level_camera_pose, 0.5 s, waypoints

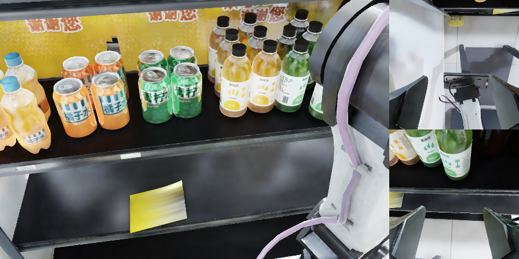R 315 383 446, -22 35 91, 98 9 20, 81. L -359 175 300, -9 89 45, 98 0 18, 87. Camera 486, 0 69 73, 100 0 0
R579596361478535591598509520081 L410544325491589545598500518087

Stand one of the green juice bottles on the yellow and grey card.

R581599368472518594596501529080
